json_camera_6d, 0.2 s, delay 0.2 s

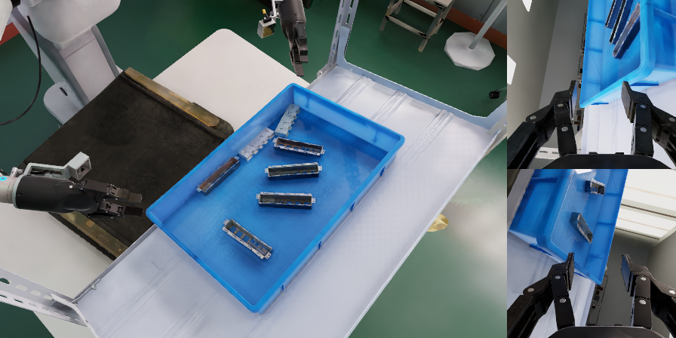R -253 80 856, 98 13 15, 20 -61 -77, 49. L 132 -280 1071, 8 88 -46, -9 47 88, 48. Camera 1207, 1 -46 -89
{"right": {"position": [-0.253, 0.080, 0.856], "rotation": [0.011, -0.781, 0.624, 0.199, -0.610, -0.767], "gripper": 0.049}, "left": {"position": [0.132, -0.280, 1.071], "rotation": [-0.992, 0.031, -0.123, -0.094, 0.470, 0.878], "gripper": 0.048}}

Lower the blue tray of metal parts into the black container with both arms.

{"right": {"position": [-0.240, 0.117, 0.840], "rotation": [0.043, -0.643, 0.765, 0.224, -0.740, -0.634], "gripper": 0.048}, "left": {"position": [0.162, -0.259, 1.071], "rotation": [-0.983, 0.183, -0.006, 0.083, 0.477, 0.875], "gripper": 0.048}}
